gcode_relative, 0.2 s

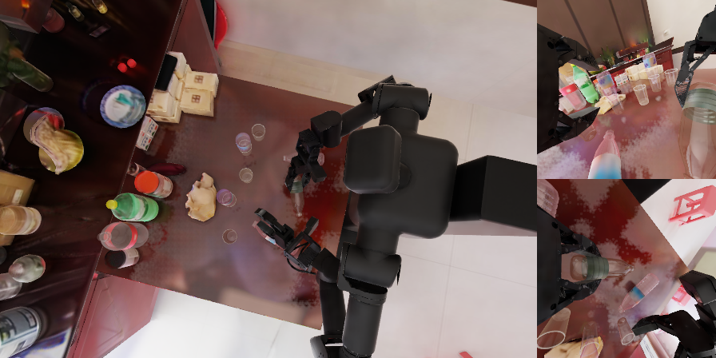R 212 0 80, 2 55 -83, 84 45 31, 51. L 333 163 176, 86 -36 -36, -18 44 -88, 84. Camera 275 207 1349, 4 -16 -99, -97 -24 0

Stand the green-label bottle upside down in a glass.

T1 G91 G1 X10.8 Y0.3 Z9.6 A-2.2 B-3.8 C3.1 S10.7
T2 G91 G1 X-11.2 Y2.5 Z-1.5 A-5.5 B2.3 C3.3 S83.6
